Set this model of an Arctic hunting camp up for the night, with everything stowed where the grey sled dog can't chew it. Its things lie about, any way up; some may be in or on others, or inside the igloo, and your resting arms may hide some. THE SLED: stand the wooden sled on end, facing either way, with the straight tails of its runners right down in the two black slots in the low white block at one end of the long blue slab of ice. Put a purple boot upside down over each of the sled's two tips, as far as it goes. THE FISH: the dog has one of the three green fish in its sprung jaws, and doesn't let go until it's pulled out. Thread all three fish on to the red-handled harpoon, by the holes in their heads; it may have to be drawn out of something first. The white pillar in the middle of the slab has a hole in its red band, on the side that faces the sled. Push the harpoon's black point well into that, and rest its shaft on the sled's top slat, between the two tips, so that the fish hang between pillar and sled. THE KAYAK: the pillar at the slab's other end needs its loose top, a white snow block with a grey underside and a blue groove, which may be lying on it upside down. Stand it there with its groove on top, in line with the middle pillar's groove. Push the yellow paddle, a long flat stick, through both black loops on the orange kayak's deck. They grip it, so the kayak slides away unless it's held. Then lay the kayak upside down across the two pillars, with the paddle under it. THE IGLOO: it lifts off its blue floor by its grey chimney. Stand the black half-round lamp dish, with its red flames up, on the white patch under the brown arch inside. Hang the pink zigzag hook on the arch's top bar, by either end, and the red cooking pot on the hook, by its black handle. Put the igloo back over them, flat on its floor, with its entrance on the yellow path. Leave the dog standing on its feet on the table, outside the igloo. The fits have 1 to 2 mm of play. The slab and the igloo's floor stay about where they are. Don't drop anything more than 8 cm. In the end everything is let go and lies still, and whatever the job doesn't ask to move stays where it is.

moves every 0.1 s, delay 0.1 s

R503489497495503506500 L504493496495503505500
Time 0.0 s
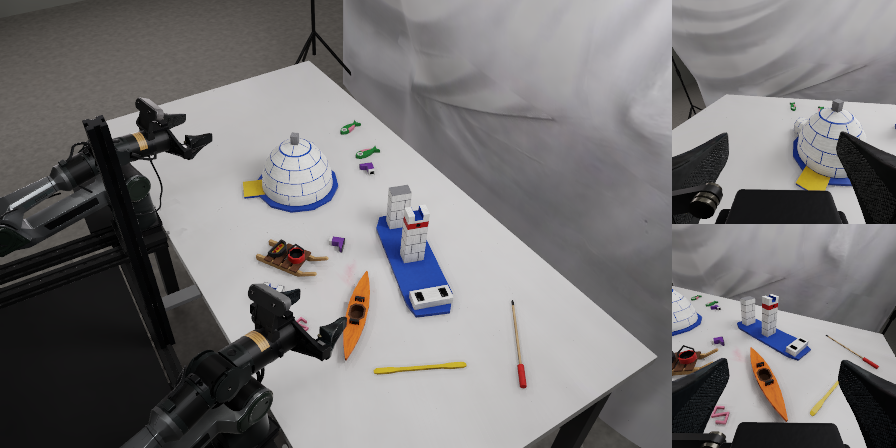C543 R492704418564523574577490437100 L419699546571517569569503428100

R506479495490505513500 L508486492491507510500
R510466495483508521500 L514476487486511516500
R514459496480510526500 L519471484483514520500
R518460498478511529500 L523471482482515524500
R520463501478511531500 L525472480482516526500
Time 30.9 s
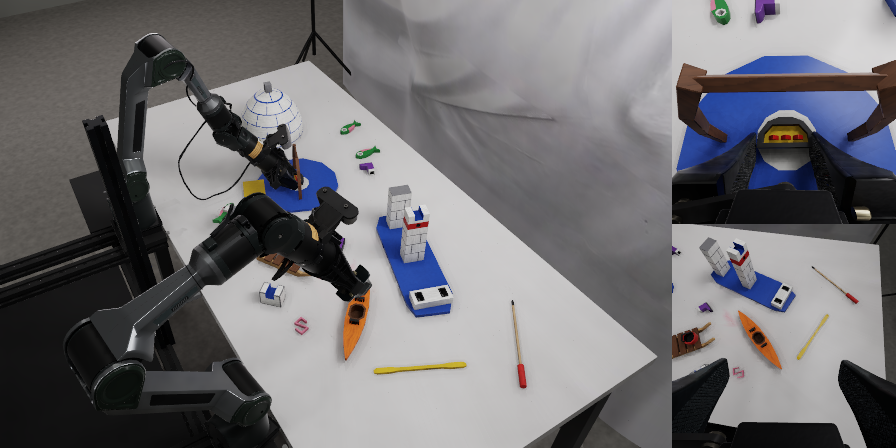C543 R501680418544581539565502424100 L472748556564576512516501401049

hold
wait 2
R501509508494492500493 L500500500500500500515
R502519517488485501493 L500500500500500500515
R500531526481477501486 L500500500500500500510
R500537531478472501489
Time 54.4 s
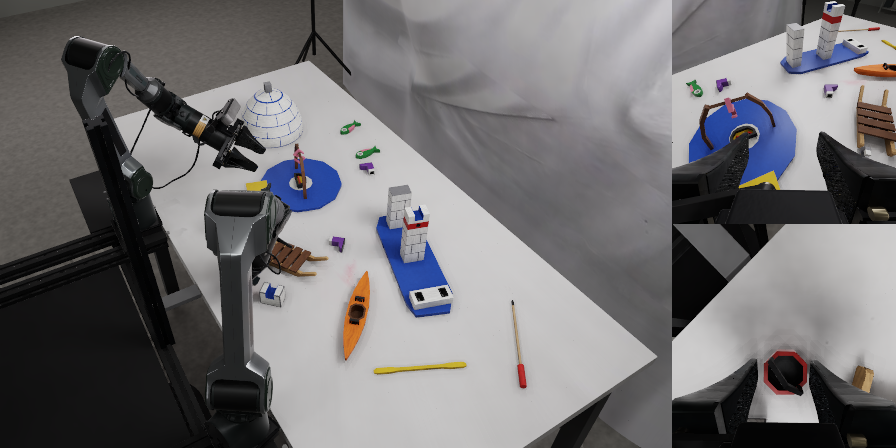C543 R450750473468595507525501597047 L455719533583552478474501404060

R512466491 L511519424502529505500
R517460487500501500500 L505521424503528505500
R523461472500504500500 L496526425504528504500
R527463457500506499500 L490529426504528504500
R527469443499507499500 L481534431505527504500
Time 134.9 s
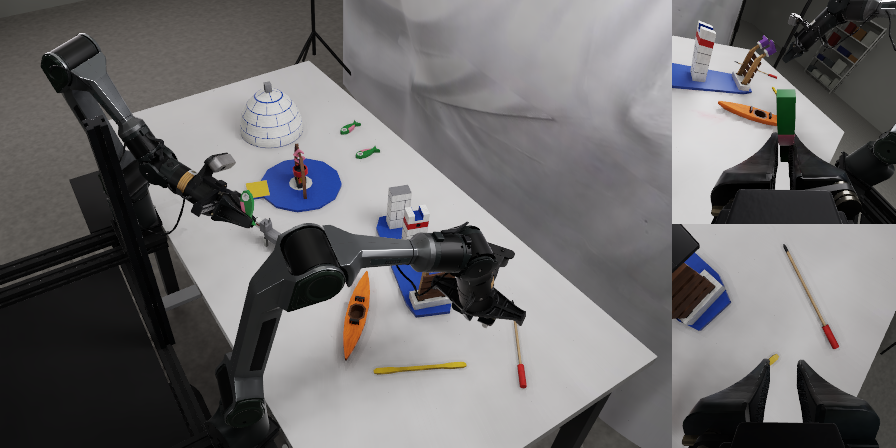C543 R570725419518596522589493456025 L456705473584526453470450419010

R550544472500466502500
R539540475502470501500
R530535477503474500500
R516520486502484500500
R506507493502491500500
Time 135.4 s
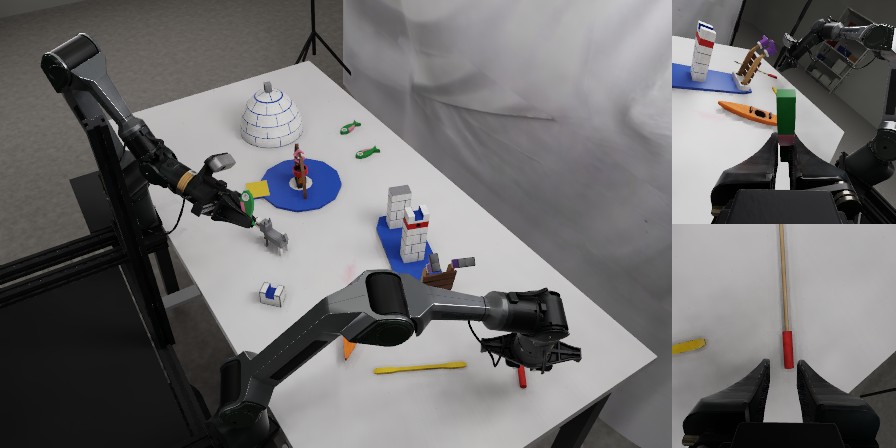C543 R584740409508596528599495488025 L456705473584526453470450419010

R501498498501497500500
R500496500
R500497500
R500497500
R500497501
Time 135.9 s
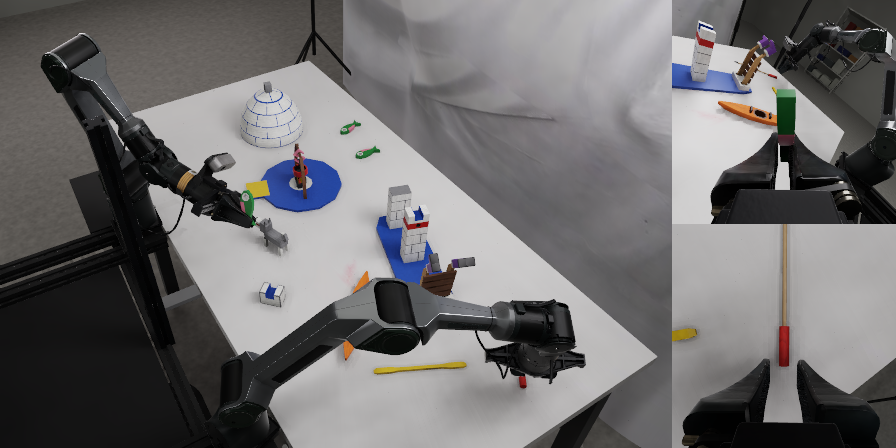C543 R584740409508595529599495489025 L456705473584526453470450419010

R500497501
hold
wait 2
R502509502
R503518504
R504524505500501499500
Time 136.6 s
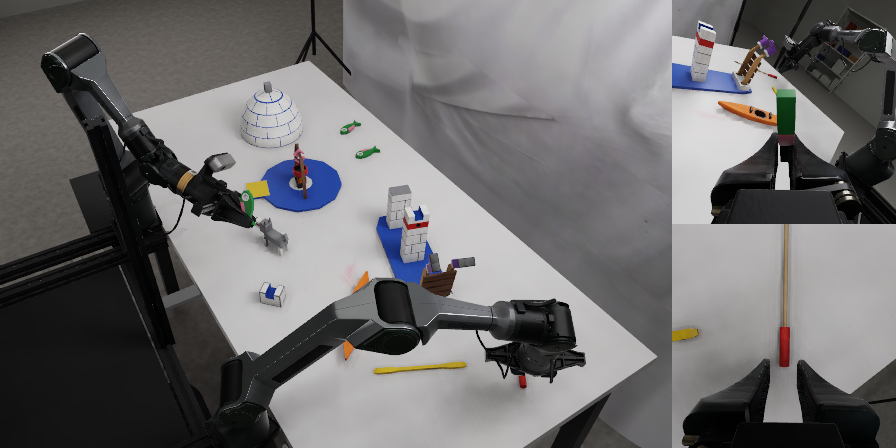C543 R584741409507595530599496490025 L456705473584526453470450419010

R504528505
R502525506
R501521505
R500514503
R499510502
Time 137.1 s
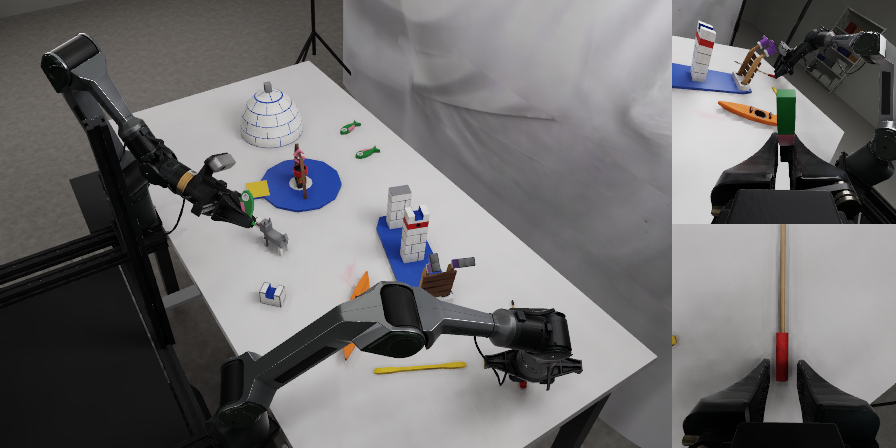C543 R585748411508595530599495489025 L456705473584526453470450419010

R499507501
R499507501
R499506501
R499506501
R499506501
R499504501
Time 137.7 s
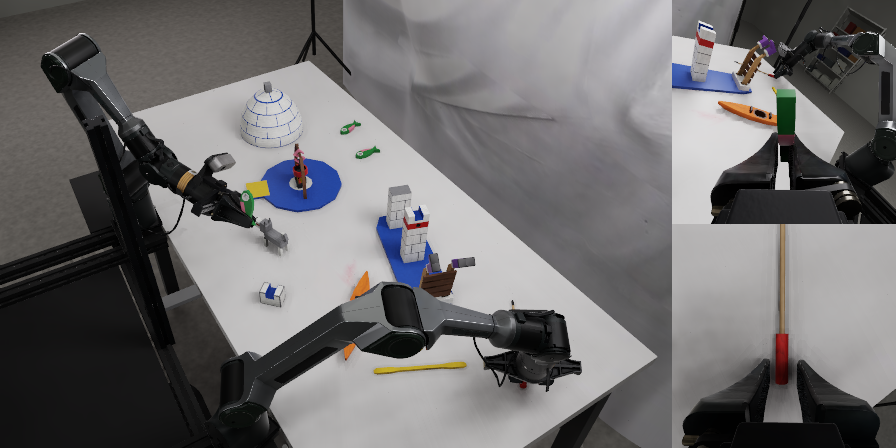C543 R585749411508595529599495489025 L456705473584526453470450419010

R499502501
hold
hold
hold
hold
R500500499500500500480
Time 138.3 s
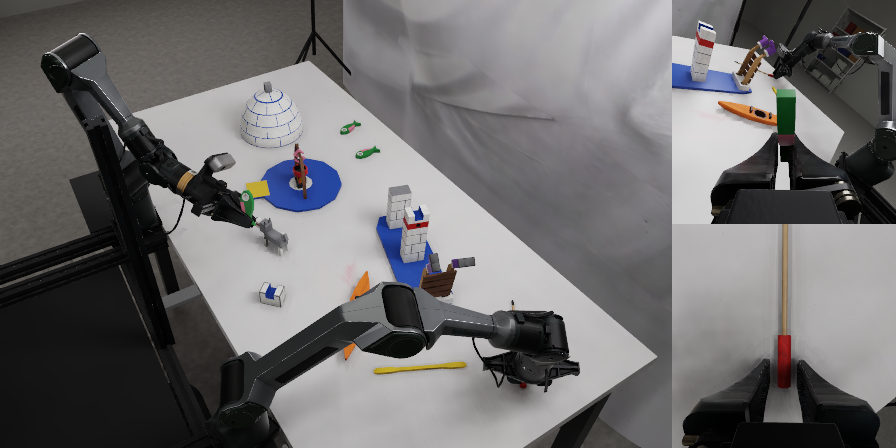C543 R585750411508595529599495489025 L456705473584526453470450419010

R500500500500500500480
R500499500500500500492
R500499500500500500495
R500500500500500500495
R500500500500500500495
R499487497499501499490 L506513491502502510491
R498474494498501499490 L512525482503504519491
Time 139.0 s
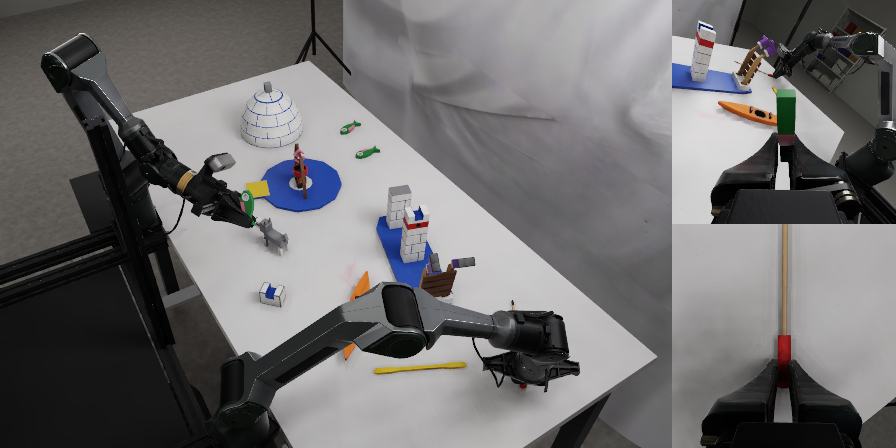C543 R585750411508595529599495489011 L457705472584527453470450419010

R493468478490505493490 L520543480508503530491
R489464461482509487490 L523556484513501536491
R478465448477509479490 L529560502518494535491
R473465443475506472490 L533559518522488533491
R459466455479499469490 L539549537527481526491
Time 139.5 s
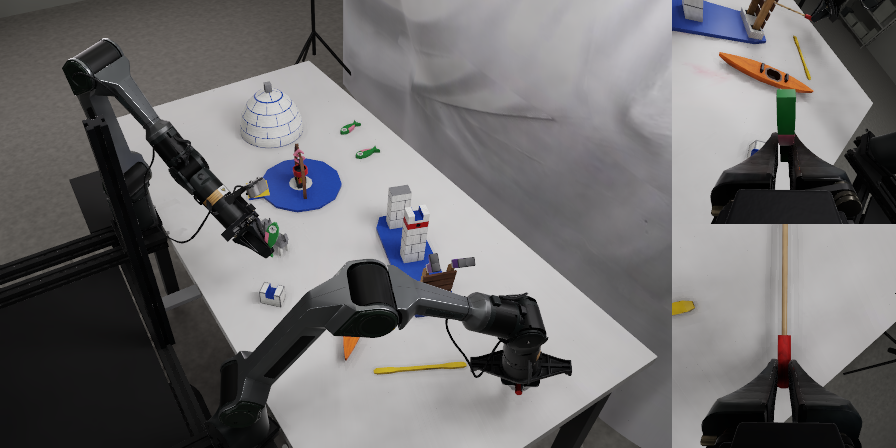C543 R574738395529596504595472485011 L470725468562570466496460409010

R451465468483492467490 L544540549531476521491
R443471490491486469490 L548525560532471512491
R440478507498482473490 L551514566532468504491
R439486523504479478490 L547501563528469497491
R439491532507477482490 L544493559525471493491
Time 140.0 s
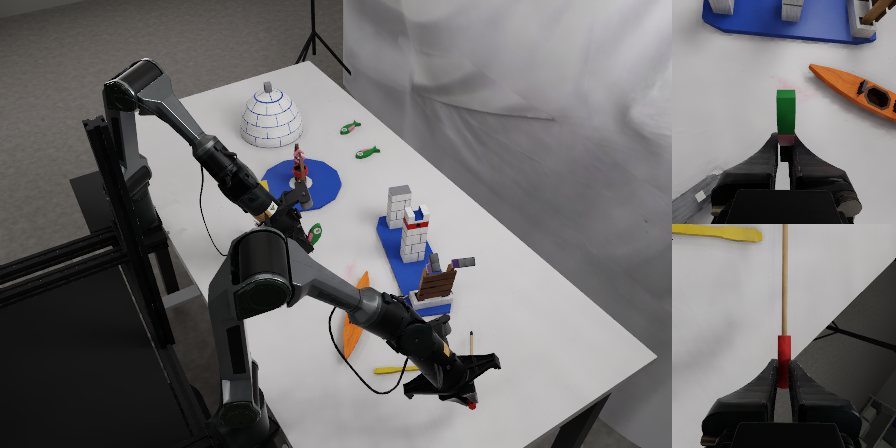C543 R549731391558582503582442504011 L488733485556581515531496405010

R452492549511475485490 L534491537518479493491
R465491563514472487490 L526493518513486494491
R482486575516471490490 L514498507508493497491
R493482580517472491490 L505501504505496499491
R494482580517473494490 L500502504503498500491
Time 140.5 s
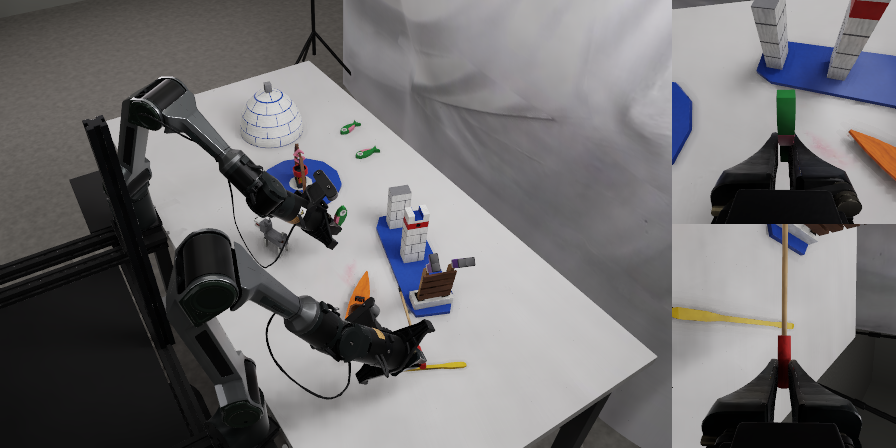C543 R535729415562569538566428521011 L499730493557573537548507413010

R492484579517474496490 L499502505
R489486569515477498490 L499502504
R487487560513479498490 L499502504
R492491537509487499490 L499502504
R497494520505493499490 L499501502
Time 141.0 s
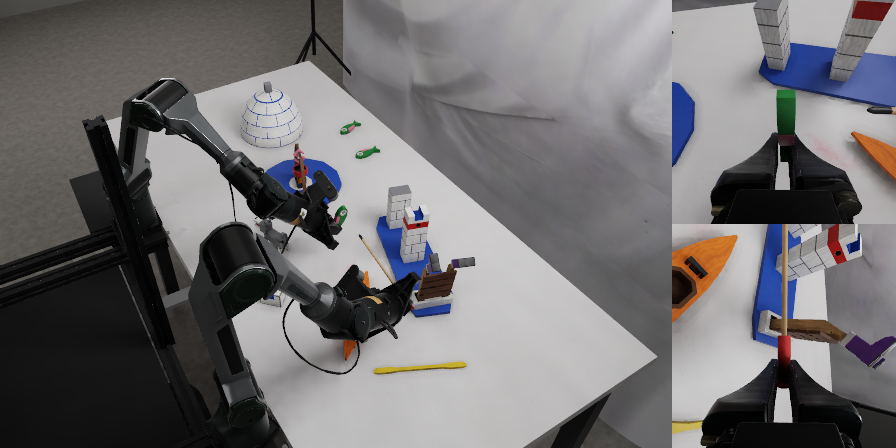C543 R530725441547557567557422526011 L499730494557572539549509413010

R500496509503497500490
R501496505
R501496505
R502496504
R502497503
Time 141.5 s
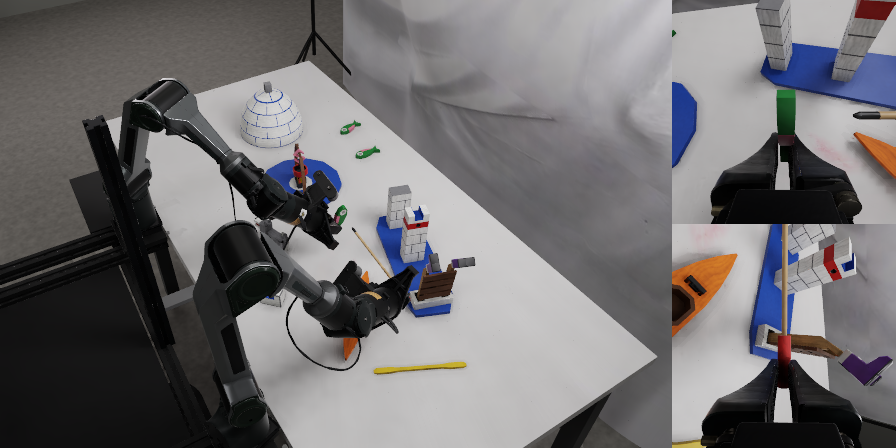C543 R530724442546556569557422526011 L499730494557572540549509413010

R501498502
hold
hold
hold
hold
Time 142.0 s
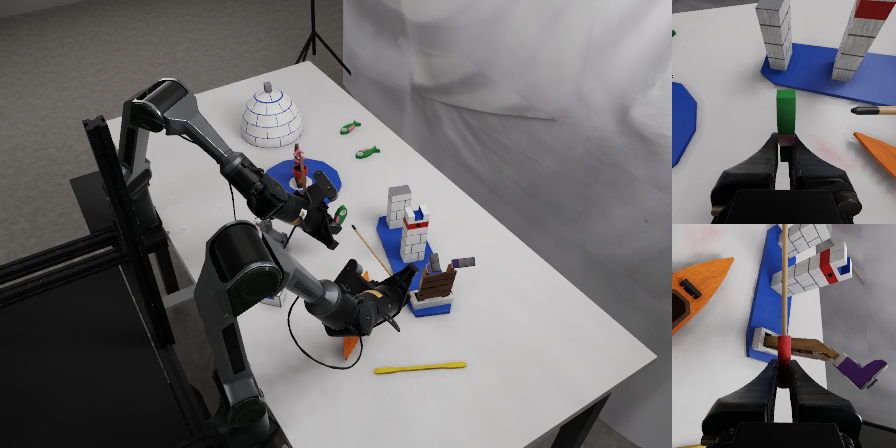C543 R531724443546556569557422525011 L499730494557572540549509413010

L499502501
L499503501499500500491
L499503501
L499503501
L502503495
L505503489
L508502485
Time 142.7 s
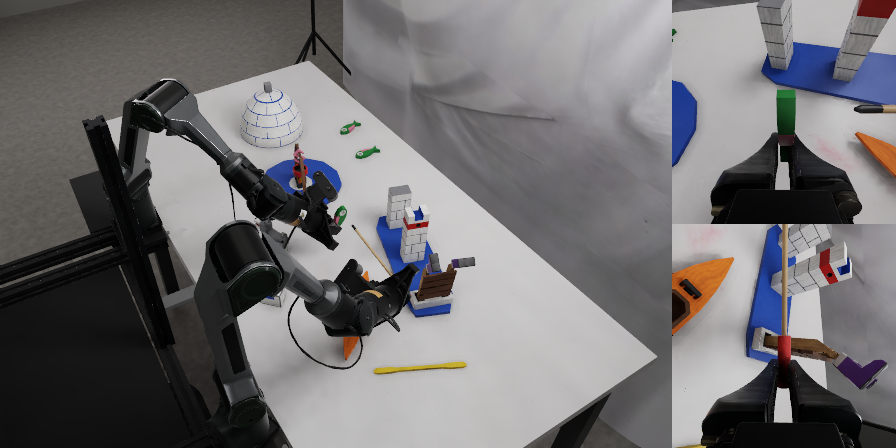C543 R531724443546556569557422525011 L499732493557572540549509413010

L510500482
L508499485
L507498488
L505498491
L505498492
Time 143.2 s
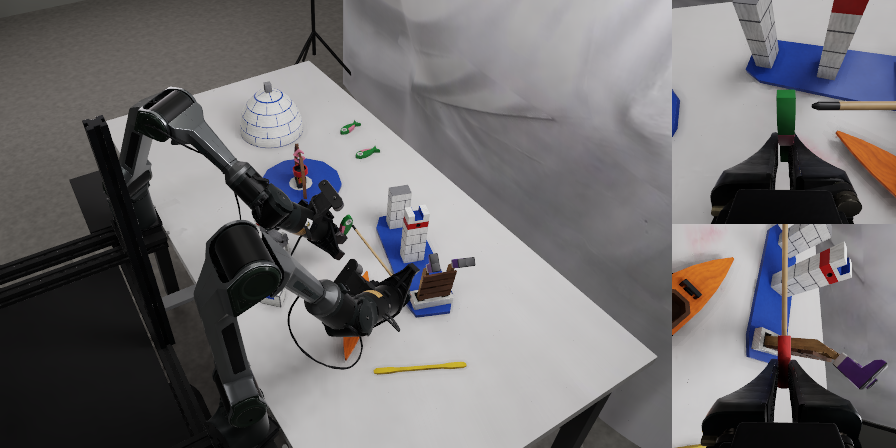C543 R531724443546556569557422525011 L502732488557572539549508413010

L505499492
L505499492
L504499492
L504499492
L505498492
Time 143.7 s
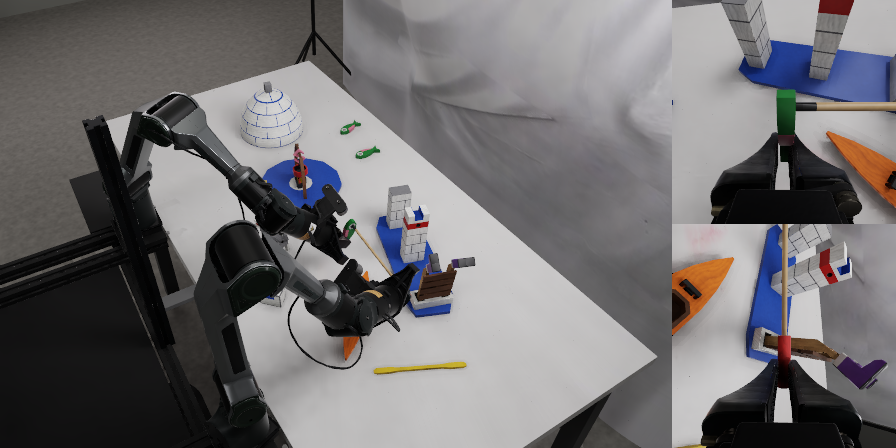C543 R530724443546556569556422526011 L504732485557572540550508414010

L505498491
L503499494
L502498496
L501498498
L501498499
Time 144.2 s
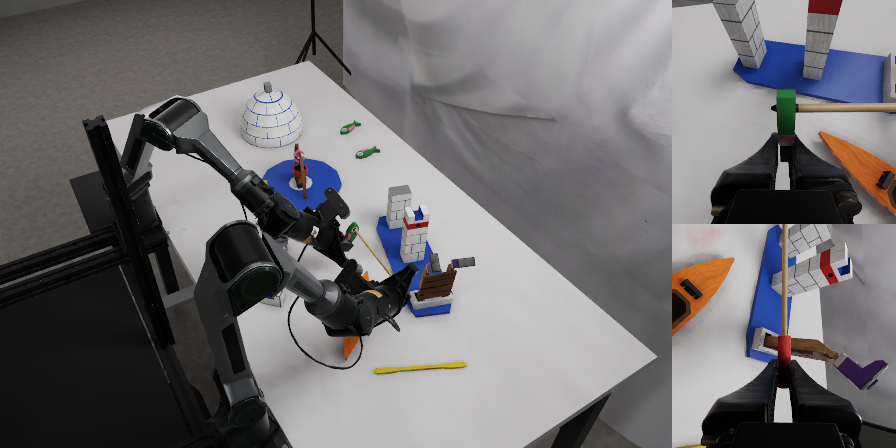C543 R530724443546556569556422526011 L505733483557572540549508414010

L501498499
L501498499
L501498499
hold
hold
hold
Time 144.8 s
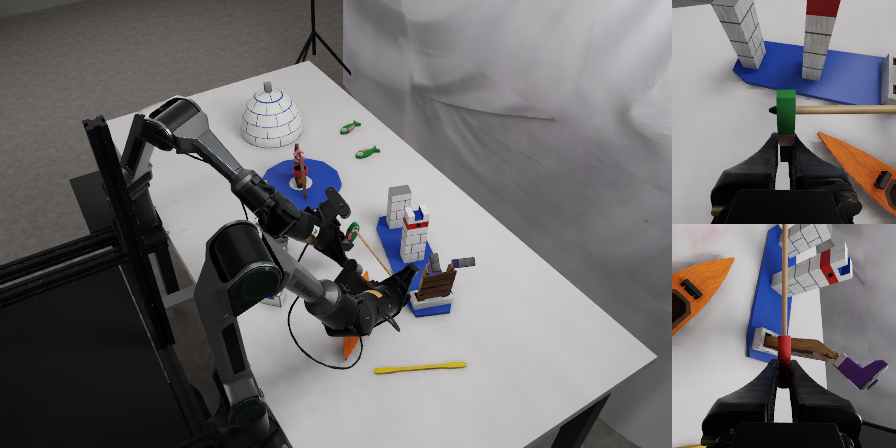C543 R530724443546556569556422526011 L505732483557572539549508413010

hold
L502500495
L505500490
L507500486
L507500485
L507500485
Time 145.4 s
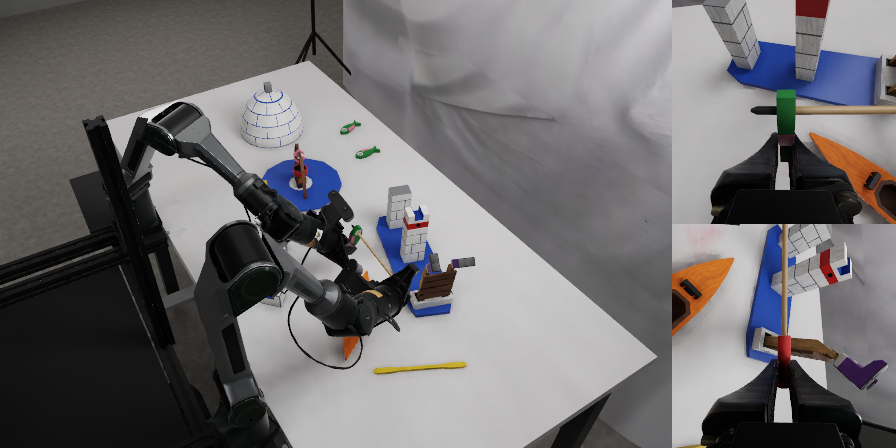C543 R531724443546556569557422525011 L507732479557572539550508414010

L507500485
L507500485
L507500485
L504500489
L501500494
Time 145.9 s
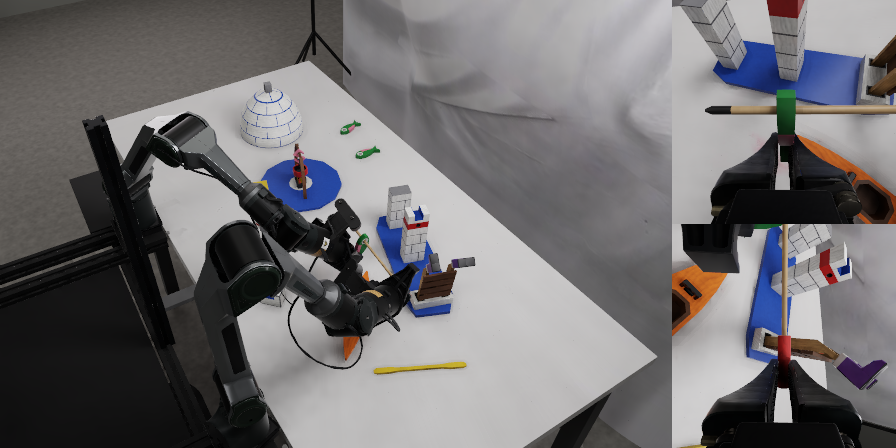C543 R531724443546555569557422525011 L510733474557572540550508414010

L500499497
L500499498
L500499499501500500517
L500499499500500500517
L500499499500500500512
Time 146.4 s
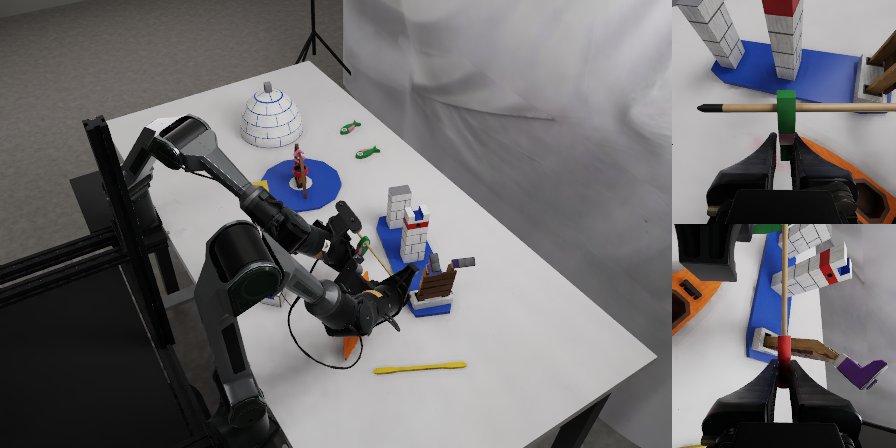C543 R531724443546555569557422525011 L510733473557572540550509414025

hold
hold
hold
hold
hold
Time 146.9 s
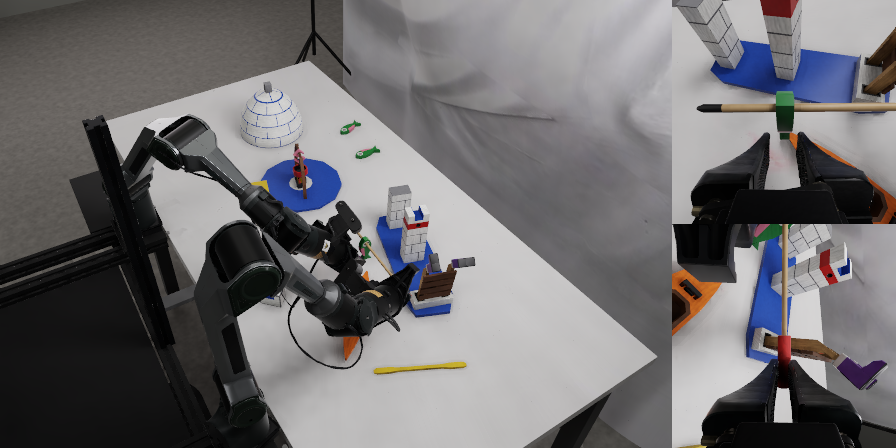C543 R531724443546555569556421526011 L510733473556572540550509414025

L493490495
L485481490
L478472485
L475467483
L474470493500500502500
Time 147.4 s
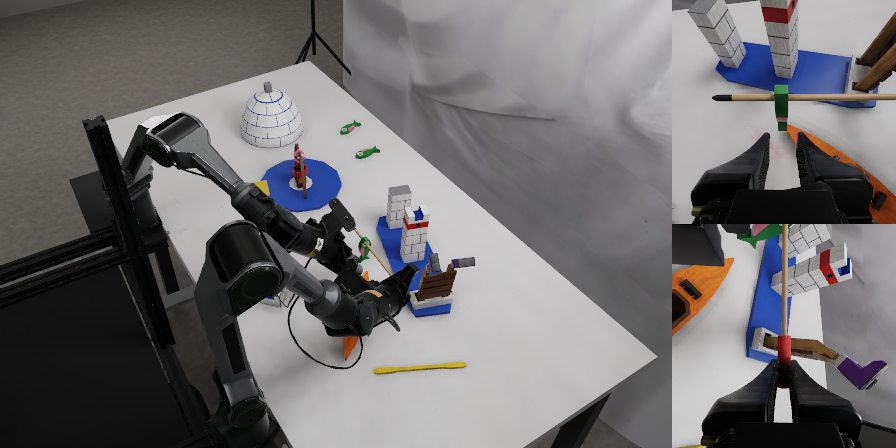C543 R531724443546556569556421526011 L504724468557572539549508413025

L473475504500500504500
L476488531500499509510
L480500554499499512510
L483509571497498514515
L486513576495499514510
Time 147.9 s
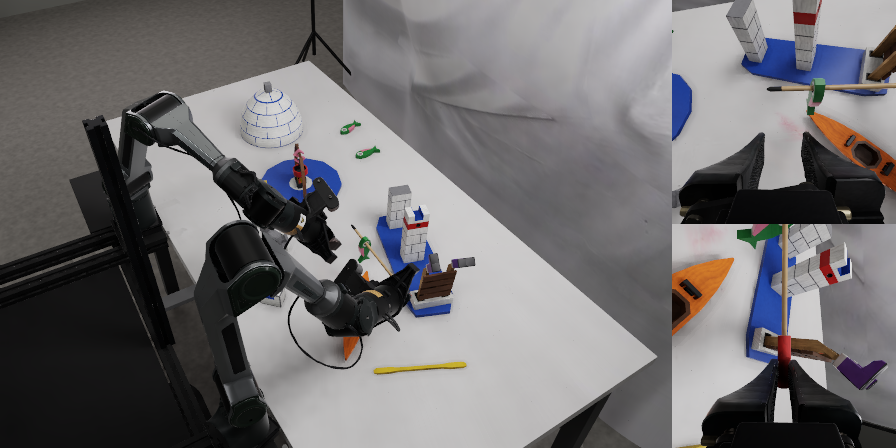C543 R531724443546556569556421526011 L495720481546579541550515415040

L498515573492500512505
L508516571491500511500
L522516568491501507500
L530516566491501505500
L537516564492502501500
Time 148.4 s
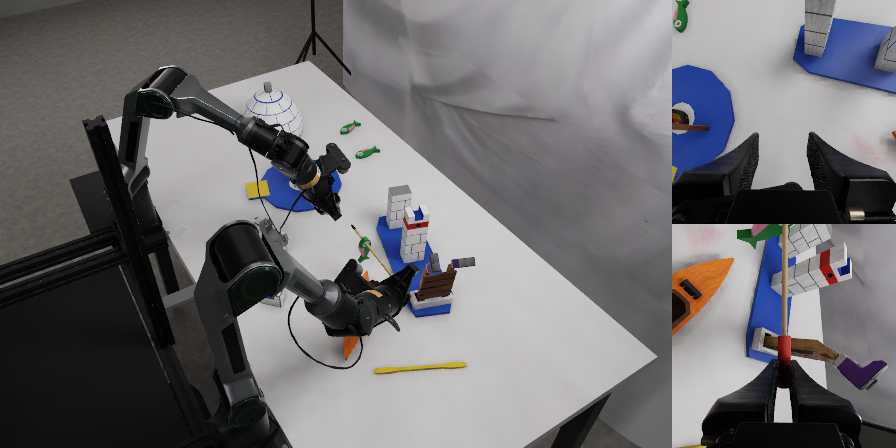C543 R531724443546556569556421526011 L498727512531589533550514415045

L539515564493502499500
L536514566495502497500
L534513568496501496500
L528512571497501494500
L525511574498501494500
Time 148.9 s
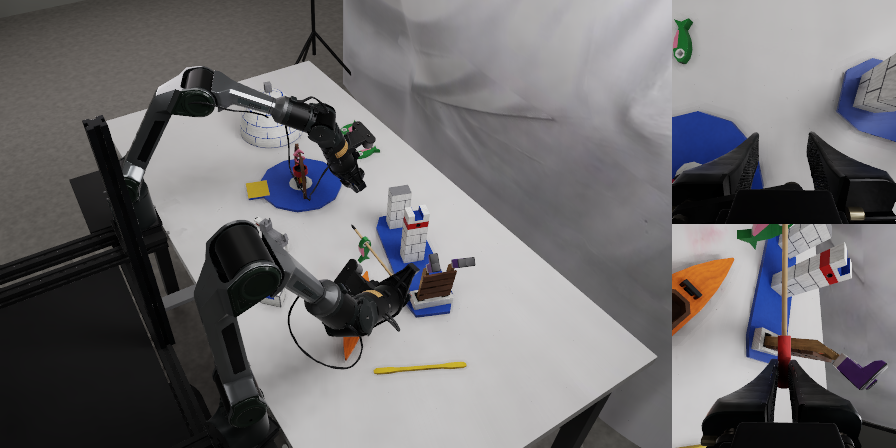C543 R531724443546556569556421526011 L511733540531592526550507414045

L519510576499501493500
L516509577500501492500
L510508577501500492500
L506508577502500491500
L502506568502500492500
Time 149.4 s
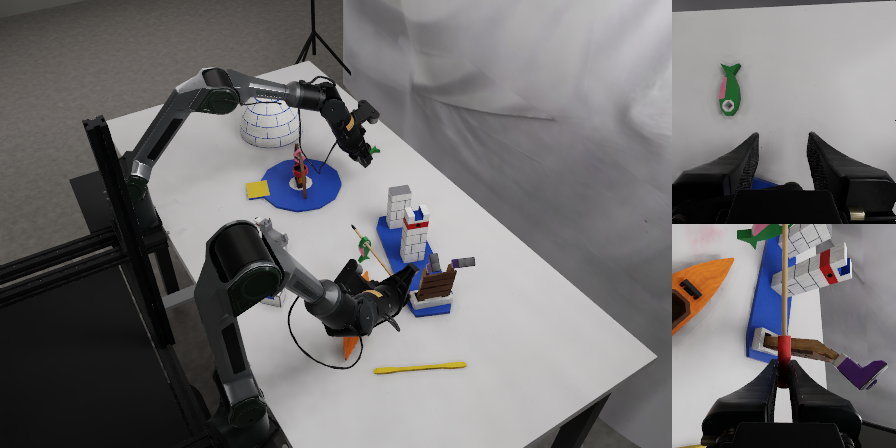C543 R531724443546556569556421526011 L515739574538589524550502414045

L501504559503500493500
L502501537502500494500
L504498518502500495500
L505496506501500496500
L506496503501500497500
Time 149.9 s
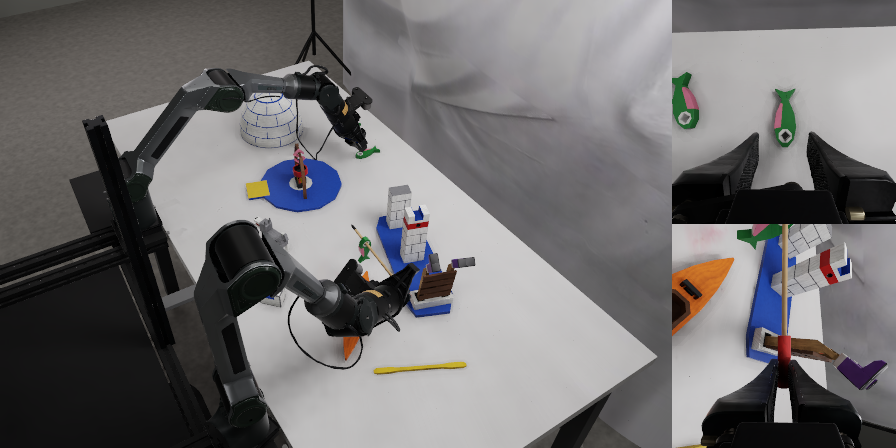C543 R531724443546556569556421526011 L514741586540588525550502414045

L505496503501500497500
L504497503501500497500
L503498502
L502499502
hold
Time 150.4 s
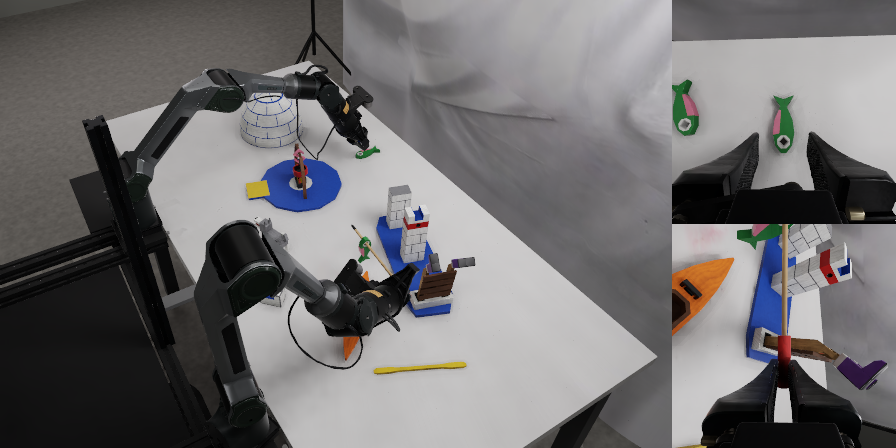C543 R531724443546556569556421526011 L516740586543587526550501414045

hold
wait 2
L502510502
L505519504
L508524505
L509523506
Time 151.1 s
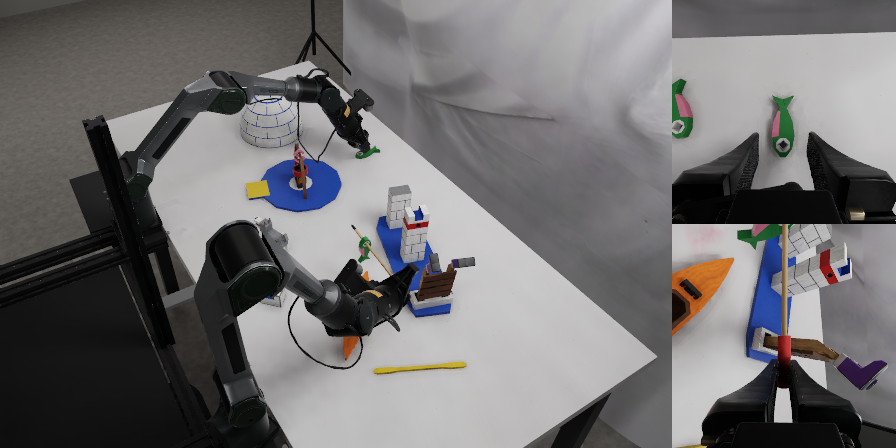C543 R531724443546556569556421526011 L516746587542587525550501413045

L508515506
L507509506
L505502505
L504498504
L503497503
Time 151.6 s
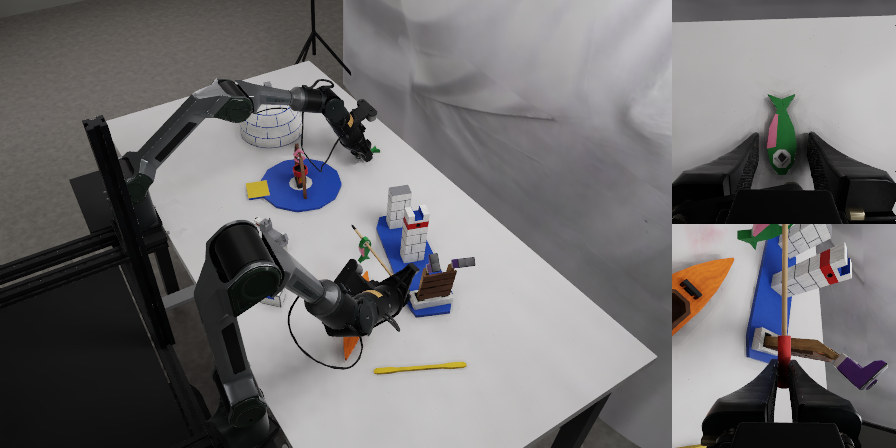C543 R531724443546556569556421526011 L518751587542587525550501413045

L502497503
L502497503
L502497503
L501497503
L500499502
hold
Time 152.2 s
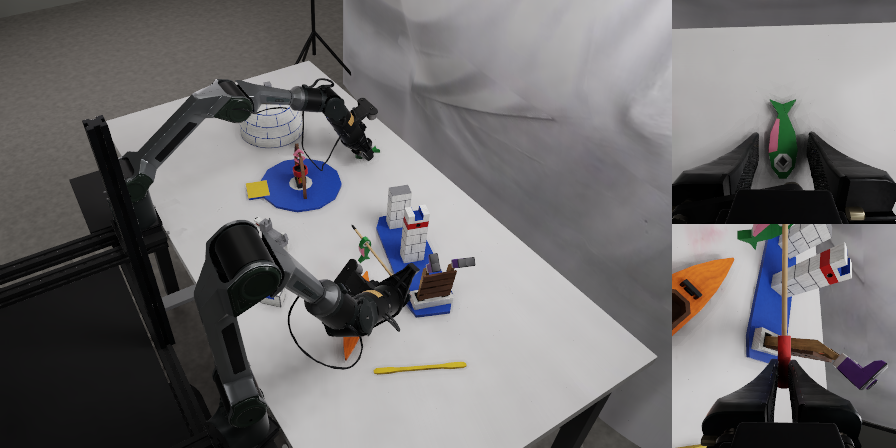C543 R531724443546556569556421526011 L519750588543587526550501413045

hold
hold
hold
L500500499500500500469
L500500499500500500469
L500500499500500500483
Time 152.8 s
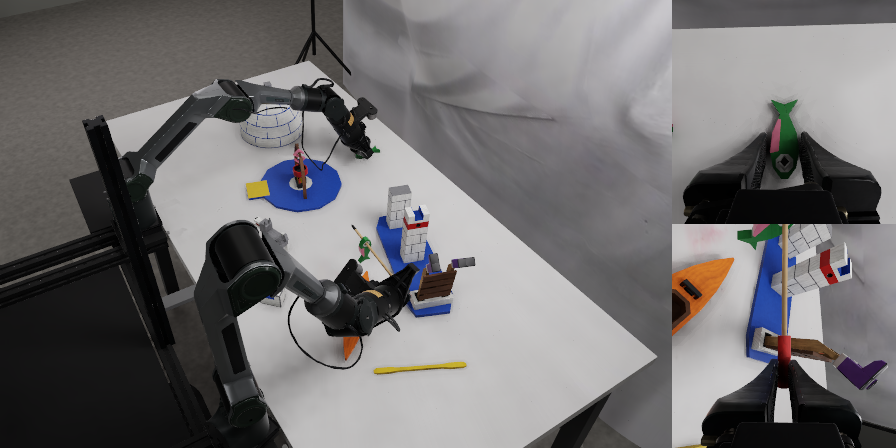C543 R531724443546556569556421526011 L519750588543587526550501414025

L500500500500500500490
L500500499500500500490
L500500499500500500490
R497493507504497495490 L500487497499499500490
R494487513507493490490 L499473494497498500490
R491478522512489484490 L498464480488491498490
R488472528516486481490 L499458467480485495490
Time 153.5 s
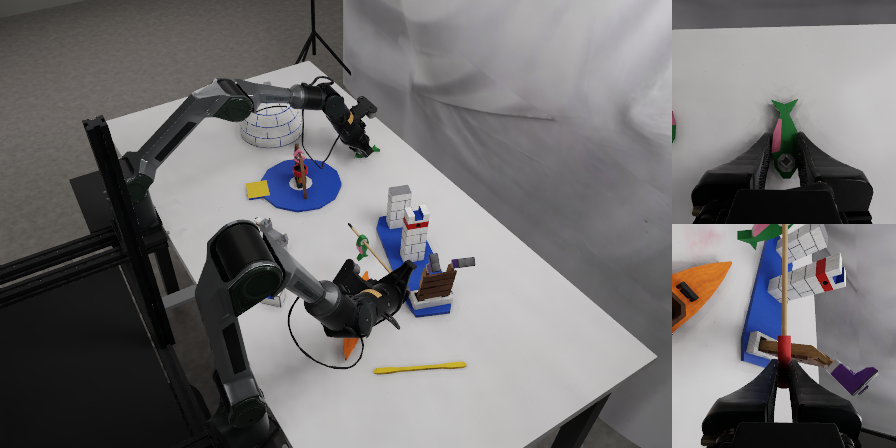C543 R529721446545548575547416526011 L518746587542588524552498415025

R488472527517486482490 L499460454473479494490
R488474524516488483490 L497466445469478495490
R492482515510493489490 L493471439466477498490
R496490507506497495490 L491471437464478499490
R499496501503500499490 L490468436464478500490
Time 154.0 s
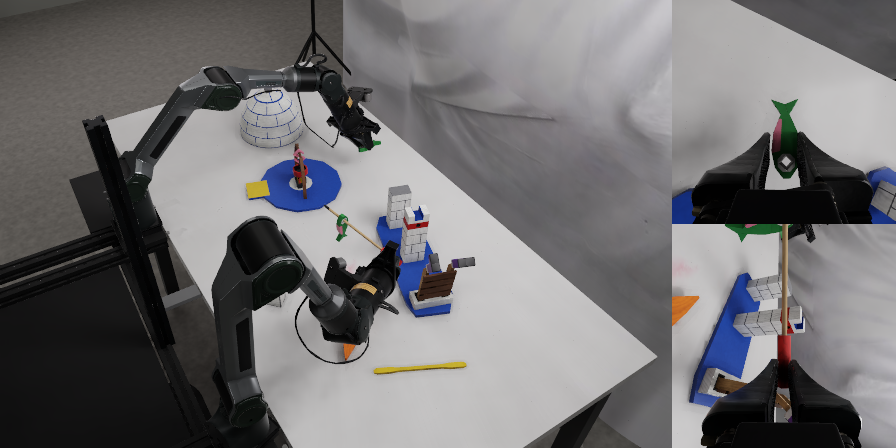C543 R526713455540526588526405517011 L518731569545589503574464443025

L489465434463479501490
R499498500 L487465433463480503490
L485465432462481505490
L480468430462483507490
L477471429461484508490
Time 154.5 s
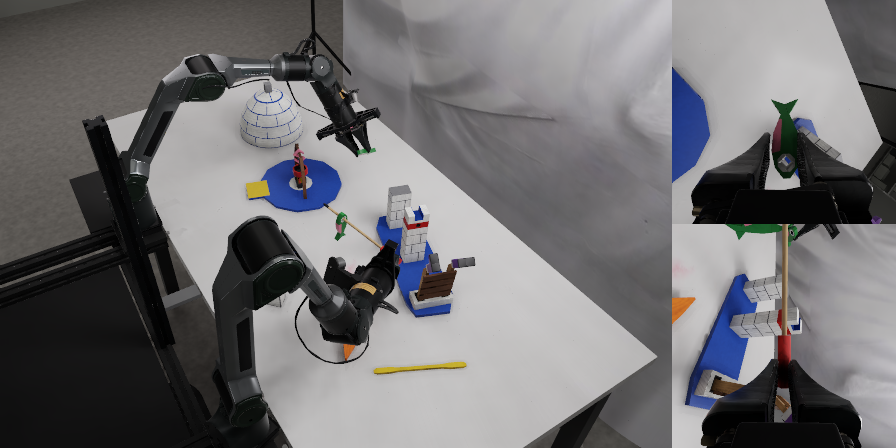C543 R526713455540525588526405515011 L514717545548584474585449490025

L473478430461485508490
L471483431461486509490
L466493436462485509490
L463500440463483510490
L459510449466479511490
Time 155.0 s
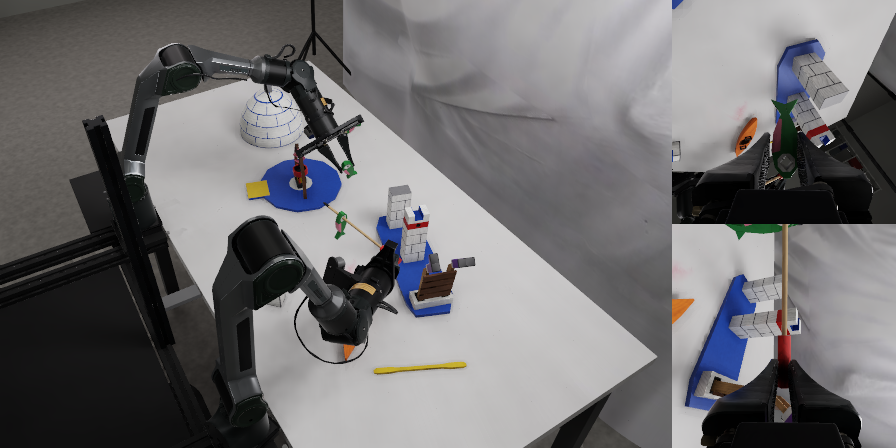C543 R526713455540525588526405515011 L501712519549568445587466535025

L457516457469477511490
L459517466475477511490
L463516472480479510490
L478505474487487507490
L491495475492493504490
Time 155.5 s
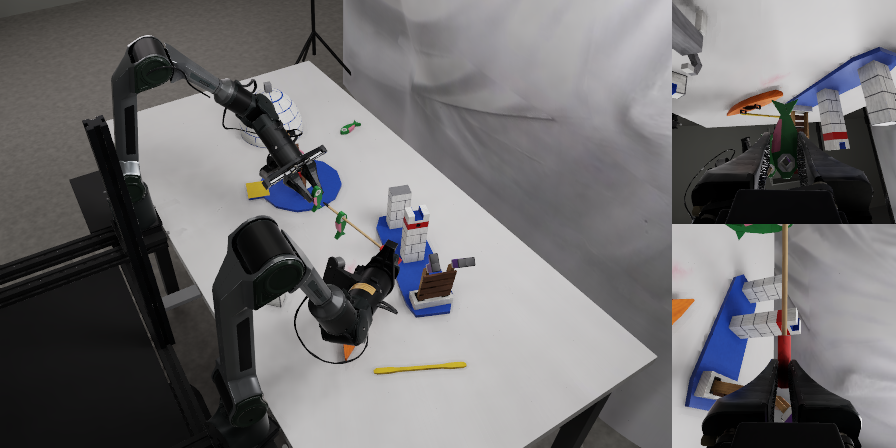C543 R526713455540525588526405515011 L485720506557558442573496568025

L498492481496497501490
L498494488497499501490
L497498493
L497498495
L497498494
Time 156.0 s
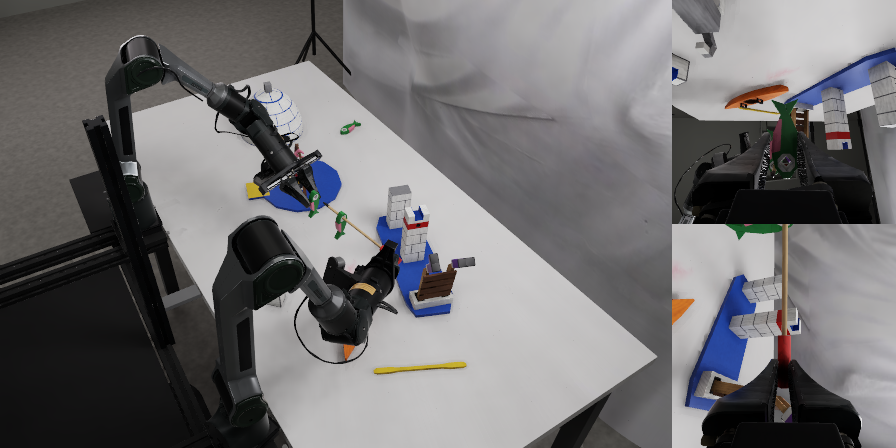C543 R526713455540525588526405515011 L486718502559557443571497570025

L497498494
L497499495
L497499496
L498499497
L498499497
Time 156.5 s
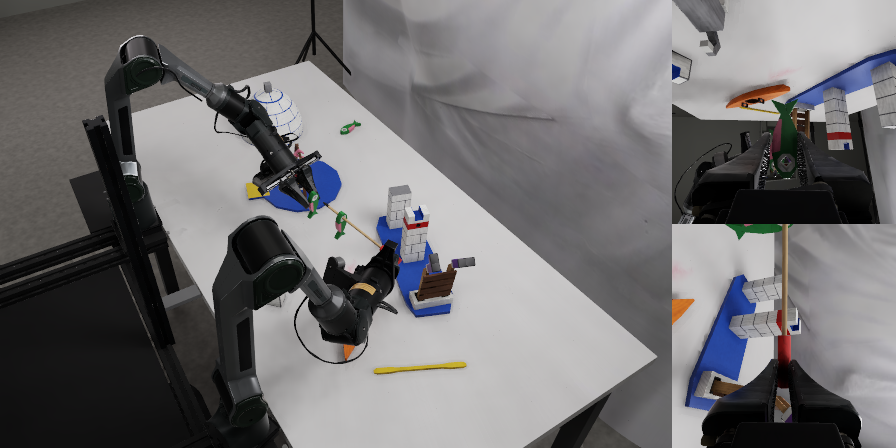C543 R526713455540525588526405515011 L485718502558557442571498570025

L499499498
hold
hold
hold
hold
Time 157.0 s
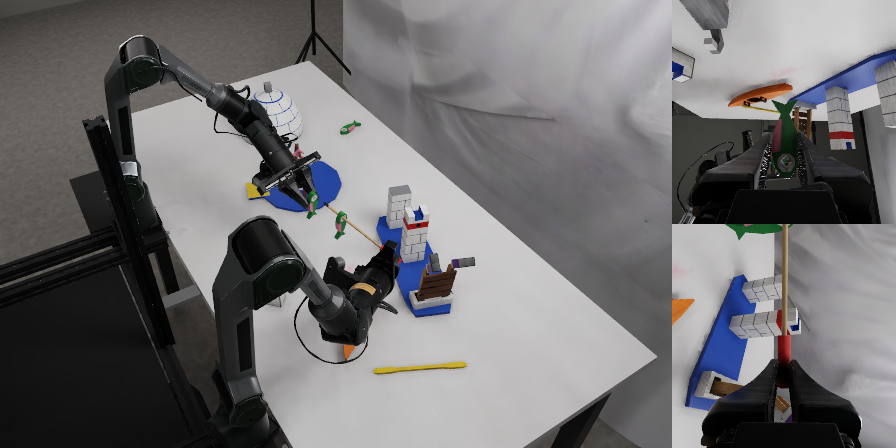C543 R526713455540525588526405515011 L485718501558556441572499570025

L501500502500501499490
L503500504500502499490
L503500504
L503501504
L504499500
L506496495
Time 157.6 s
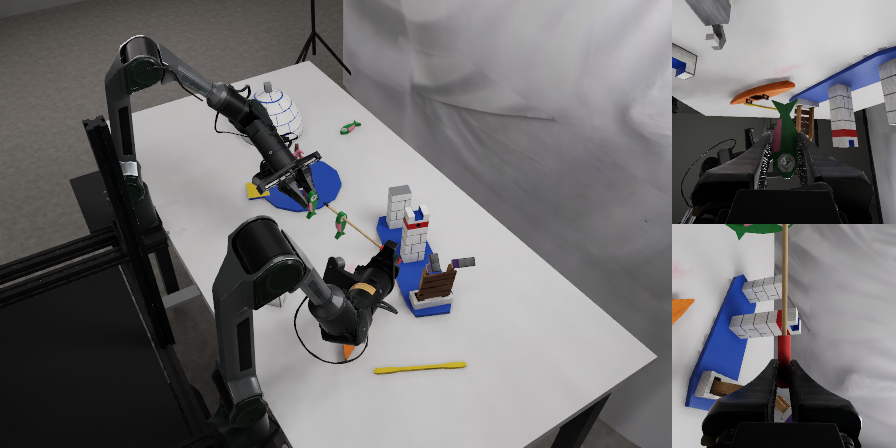C543 R526713455540525588526405515011 L485717501557555440573500569025

L507494492
L507492491
L508491492
L509490493
L509491494
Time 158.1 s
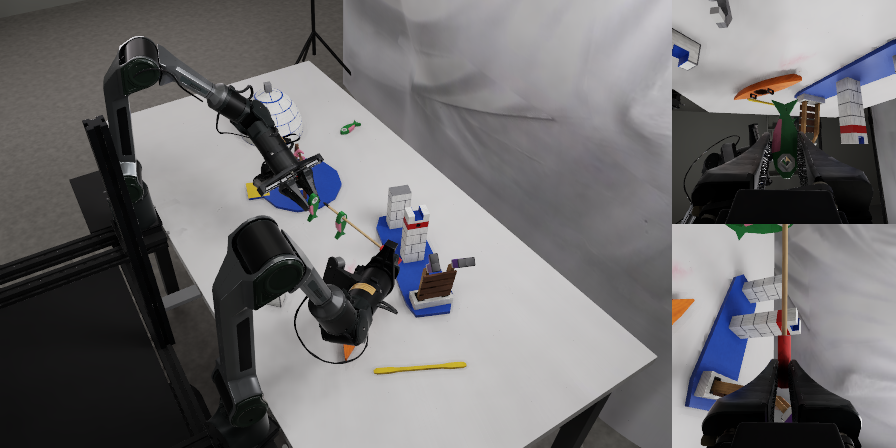C543 R526713455540525588526405515011 L486714495556555438574501567025

L510493495
L510495497
L510497499
L510499500
L510500500
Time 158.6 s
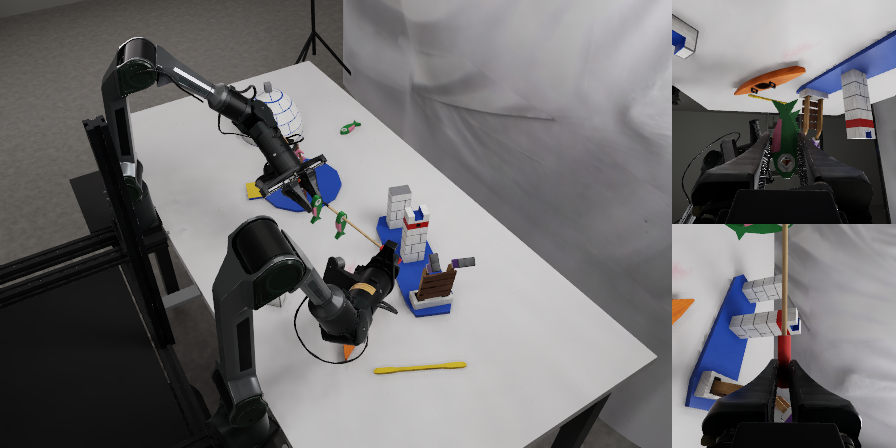C543 R526713455540525588526405515011 L488712492556555438574500567025

L511501500
L511502500
L512503500
L512503499
L512503497
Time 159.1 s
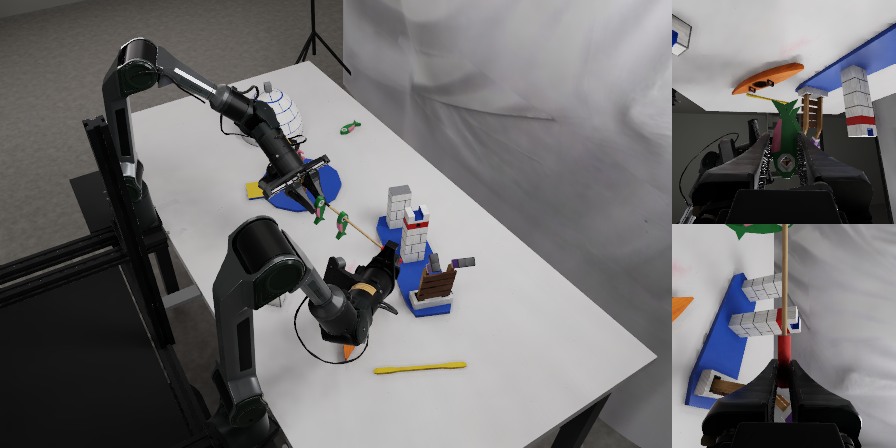C543 R527713454541525587526405515011 L490712491557556439574499567025

R498499501 L511503496
R497499502 L509502496
R497499503 L508502497
R497498503 L507501497
R497498503 L506501497
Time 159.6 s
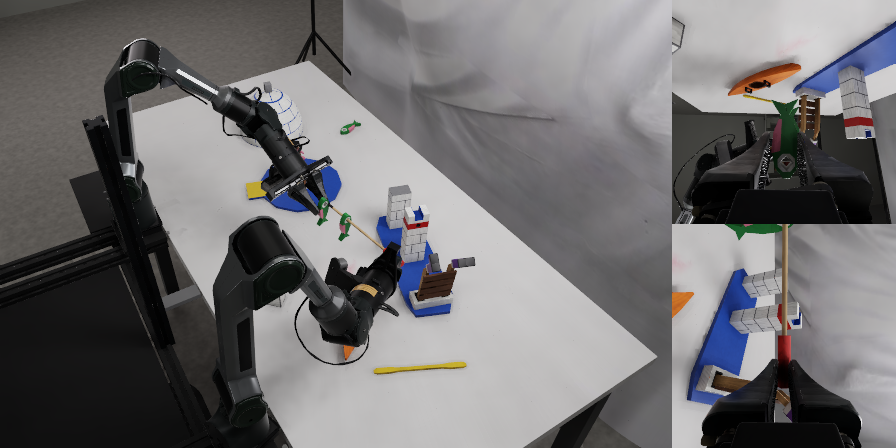C543 R527714453543526587527405515011 L491713491557556440573499568025

R497498503 L506501497
R497498503 L506501497
R497498503 L505500497
R496497503 L504500497
R496497503 L502500497
R495497504 L502500497
R495497504501497499490 L501500497
